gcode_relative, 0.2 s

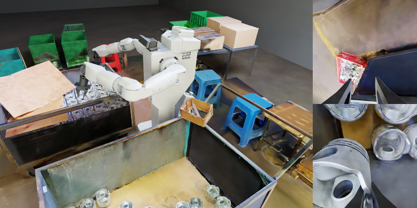R 405 -915 419, 1 -9 -100, 100 8 0, 10. L 654 28 653, 34 5 -94, -90 30 -31, 31. Base. Camera 648 1366 1428, -33 -76 -56, -92 39 0

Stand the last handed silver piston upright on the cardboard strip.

T1 G91 G1 X4.9 Y5.5 Z-13.3 A0.5 B-0.4 C0.7 S0.0
T2 G91 G1 X-0.1 Y-0.3 Z-0.1 A0.0 B0.0 C0.0 S31.5
M100 (base) 0.0 0.0 -0.1
